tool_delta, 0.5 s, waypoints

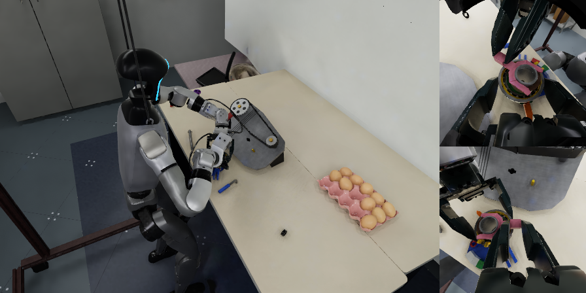R 25 792 806, 48 61 64, 79 1 -61, 18. L -1 821 841, -6 56 -83, -100 -2 5, 72. Camera 863, 0 67 74, 100 0 0

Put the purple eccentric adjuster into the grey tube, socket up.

R501504500498500499510 L499499498502499499509
